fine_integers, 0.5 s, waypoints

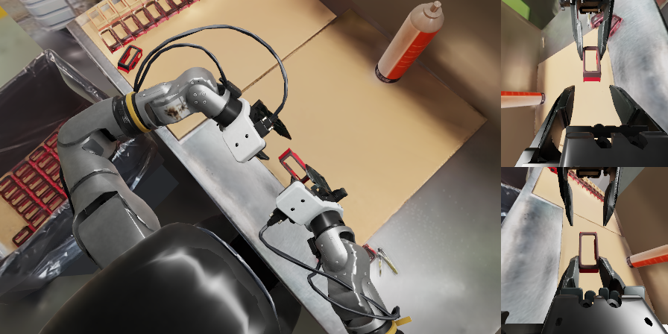R 256 52 107, 40 77 -50, 85 -10 52, 27. L 255 120 121, 32 -70 -64, -85 10 -52, 50. Camera 90 7 693, 18 19 -96, 73 -68 0
25577,5152,10650,-16386,-19474,-14306,2738,25525,11984,12149,15818,-21960,12368,4978

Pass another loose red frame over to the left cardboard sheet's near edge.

25577,5152,10649,-16404,-19474,-14298,1410,25465,9176,11305,15832,-21965,12365,5024
